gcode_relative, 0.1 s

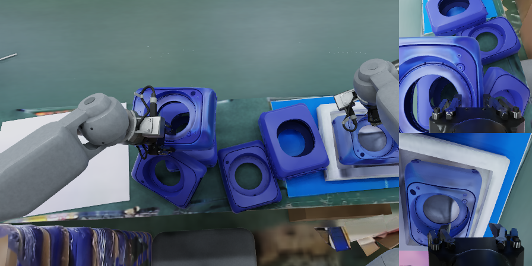R 529 -538 129, 9 -44 -90, 98 19 0, 72. L 436 65 207, 9 -42 -90, -98 11 -14, 34. Camera 182 14 1045, 32 -2 -95, -5 -100 0

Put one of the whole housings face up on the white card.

T1 G91 G1 X-3.0 Y5.6 Z0.1 A-0.3 B-0.5 C2.4 S73.4
T2 G91 G1 X0.8 Y14.4 Z-2.2 A0.2 B0.5 C3.3 S0.0
